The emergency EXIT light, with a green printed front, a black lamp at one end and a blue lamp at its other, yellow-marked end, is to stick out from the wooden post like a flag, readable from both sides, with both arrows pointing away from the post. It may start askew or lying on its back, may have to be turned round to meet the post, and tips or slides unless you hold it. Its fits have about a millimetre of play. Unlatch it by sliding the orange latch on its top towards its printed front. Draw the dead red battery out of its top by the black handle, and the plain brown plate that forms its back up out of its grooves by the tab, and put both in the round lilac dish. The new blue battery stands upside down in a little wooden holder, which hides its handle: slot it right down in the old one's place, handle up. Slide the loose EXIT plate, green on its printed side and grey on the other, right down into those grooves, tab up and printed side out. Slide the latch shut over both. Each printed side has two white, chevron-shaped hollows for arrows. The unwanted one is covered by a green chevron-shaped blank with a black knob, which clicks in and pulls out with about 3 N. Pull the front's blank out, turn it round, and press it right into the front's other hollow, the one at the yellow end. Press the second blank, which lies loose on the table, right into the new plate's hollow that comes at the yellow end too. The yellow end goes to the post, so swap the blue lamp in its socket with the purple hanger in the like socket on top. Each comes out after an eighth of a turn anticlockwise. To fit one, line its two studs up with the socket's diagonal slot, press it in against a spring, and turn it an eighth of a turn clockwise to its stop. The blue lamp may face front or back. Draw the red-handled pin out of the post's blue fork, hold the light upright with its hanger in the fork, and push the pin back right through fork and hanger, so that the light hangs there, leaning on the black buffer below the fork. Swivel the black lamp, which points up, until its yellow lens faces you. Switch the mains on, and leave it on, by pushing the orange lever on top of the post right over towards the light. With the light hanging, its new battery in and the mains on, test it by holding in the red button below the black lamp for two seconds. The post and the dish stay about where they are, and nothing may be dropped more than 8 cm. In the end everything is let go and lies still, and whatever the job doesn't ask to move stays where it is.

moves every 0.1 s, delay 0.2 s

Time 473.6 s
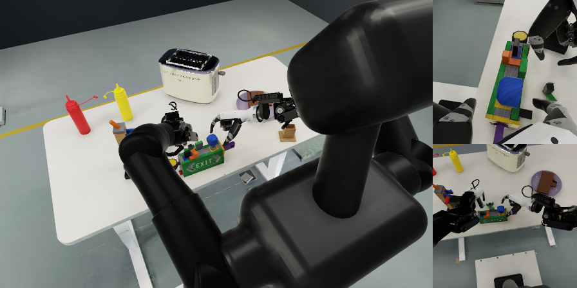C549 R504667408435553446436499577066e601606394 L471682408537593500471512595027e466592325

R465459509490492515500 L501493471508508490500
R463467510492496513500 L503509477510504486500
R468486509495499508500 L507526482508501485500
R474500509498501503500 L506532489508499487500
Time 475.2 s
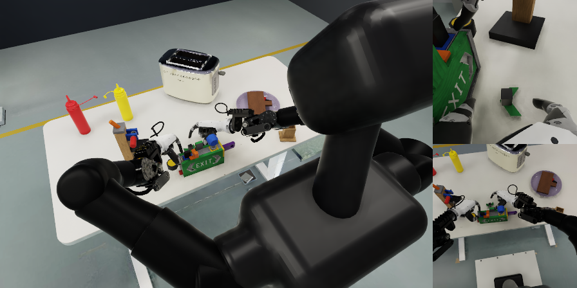C549 R484693419427552456448499585066e577627389 L475684394559580511484497599027e450595309

hold
R501500501500500500464 L500500500500501500540
R500500500500500500464 L500500500500501500540
R500500500500500500487 L499500500500500500525
L500500500499500500511
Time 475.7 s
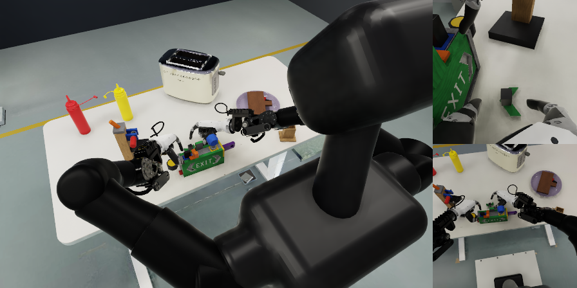C549 R484693419427552456448499586044e577627389 L475684395559580511485497599055e450595309

L500500500499500500506
hold
hold
hold
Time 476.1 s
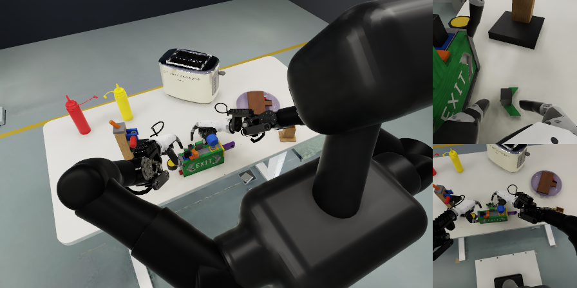C549 R484693419427552456448499586035e577627389 L475684394559580511485498599070e450595309

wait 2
R494504498501499500500
R488509497501498500500
R487511493
R490509493
R495505495 L503507502
R498502497 L507514505
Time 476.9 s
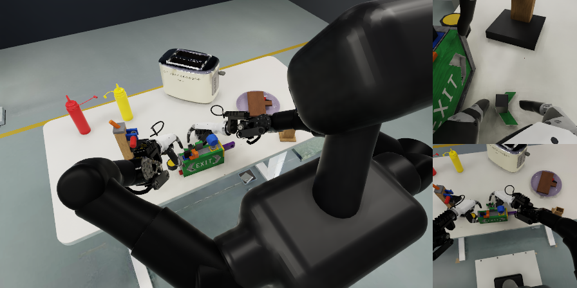C549 R480695418427552456447498585035e573630386 L475684394559580511485498599070e450596309

L508516503
L506513502
L502507501
L500503499
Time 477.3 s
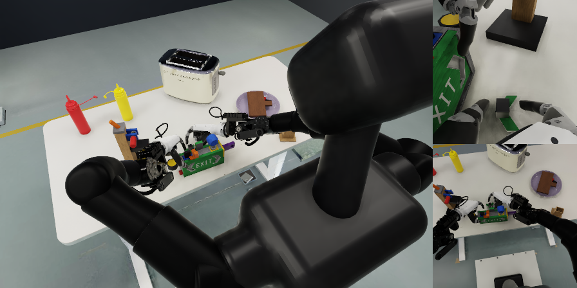C549 R479696417427552456447498585035e572631386 L478688396559580511485498599070e451598312

hold
hold
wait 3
R500500500500500500466 L500501500500500500460
R500500500500500500466 L500501500500500500460
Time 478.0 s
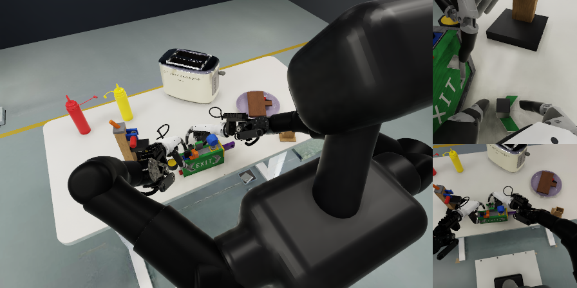C549 R479696417427552456447498585035e572631386 L478689396559580511485498599070e451599313

R500500500500500500492 L500500500500500500460
R500500500500500500492 L500500500500500500460
R500500500500500500492 L500500500500500500460
L500500500500500500460
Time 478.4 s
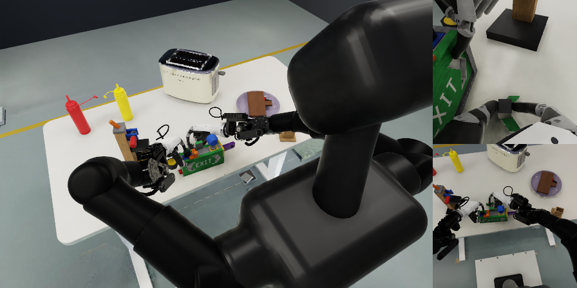C549 R479696417427552456447498585014e572631386 L478689396560580511485498599048e451599313

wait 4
R500493500
R500485500
R500487501
R500494502
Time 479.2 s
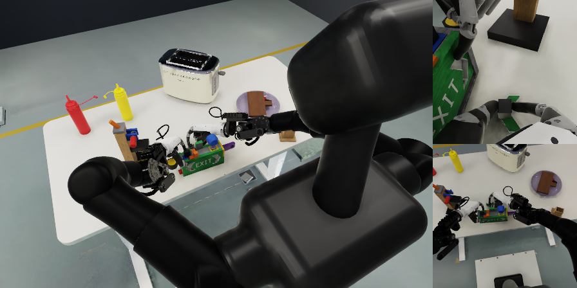C549 R480695417428553455446499584014e572630386 L478689396560580511485498599048e451599313

hold
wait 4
R510481506497498503492
R521464511494495506492
R530451515495494508492
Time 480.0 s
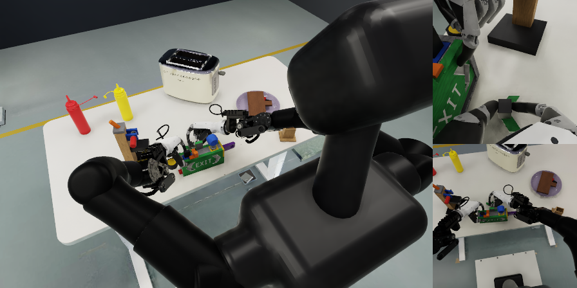C549 R480692417428551454446499584014e575627388 L478689396560580511485498599048e451599313

R533447512496493509492
R533447503499491509492
R532450496502490510492
R527460482509489509492
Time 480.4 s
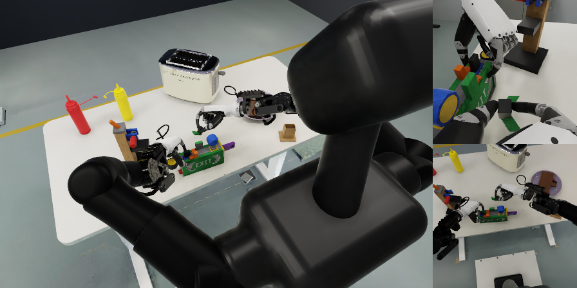C549 R492673420428539443437498578014e589618393 L478689396560580511485498599048e451599313

R522470473515490508492
R516484464520489505492
R512496462524489502492e513477497
R507505463525490500492e503479497
